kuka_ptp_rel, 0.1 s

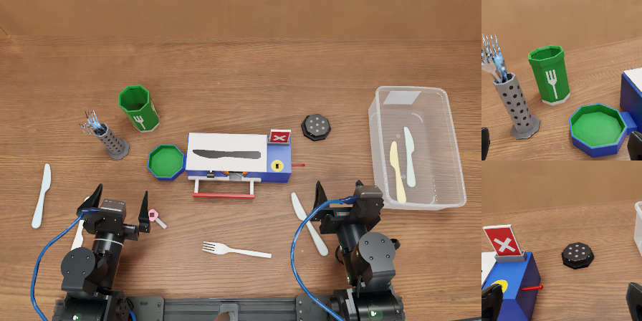R joints 5 13 10 -12 0 7, 248 -231 179, 96 8 -25, 5 -99 -12, 84. L joints -4 1 0 -6 2 11, 244 226 154, 98 -10 -15, -13 -98 -18, 93. Camera 53 -32 861, 35 1 -94, -1 -100 -1

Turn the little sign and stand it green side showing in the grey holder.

R: PTP_REL {A1 0.61, A2 4.97, A3 5.11, A4 -3.38, A5 0.07, A6 -1.55}
R: GRIP(73.4)
